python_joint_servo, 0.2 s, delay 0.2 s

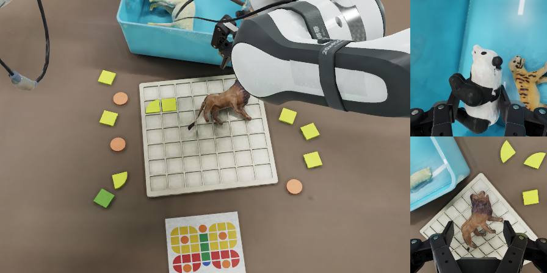R joints 17 15 18 -115 1 139 67, 509 -25 85, 9 17 -98, -52 -83 -19, 72. L joints -7 51 -28 -70 32 145 48, 817 96 78, 46 -17 -87, -89 -11 -45, 49. Camera -2 1 860, 46 3 -89, 7 -100 0
right.servo_j([0.294, 0.266, 0.311, -2.013, 0.019, 2.430, 1.173])
right.gripper.move(0.072)
left.servo_j([-0.117, 0.892, -0.485, -1.216, 0.563, 2.530, 0.844])
left.gripper.move(0.049)

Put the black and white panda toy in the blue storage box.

right.servo_j([0.297, 0.276, 0.311, -2.002, 0.017, 2.427, 1.172])
left.servo_j([-0.135, 0.985, -0.467, -1.140, 0.573, 2.551, 0.875])
left.gripper.move(0.008)
